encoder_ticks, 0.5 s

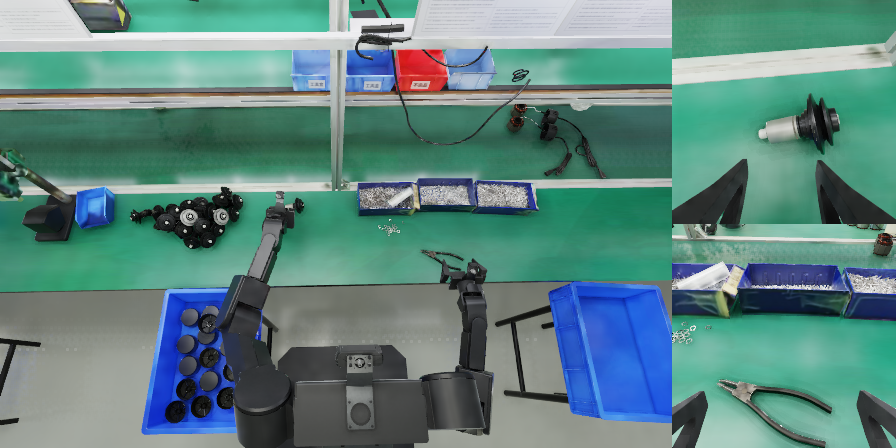R joints 9 24 -18 -103 -27 11 31, 418 -391 125, 94 0 -35, 1 -100 2, 99. L joints 40 -21 -34 64 37 11 -46, 641 225 89, 70 -11 -70, -13 -99 2, 45. Camera 65 58 1302, 39 -2 -92, -2 -100 1
2149,2319,1843,874,1746,2171,2401,99,2507,1812,1661,2777,2470,2172,1523,45

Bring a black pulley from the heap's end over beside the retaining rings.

2149,2319,1843,874,1746,2171,2401,99,2543,1750,1554,2780,2337,2116,1520,46
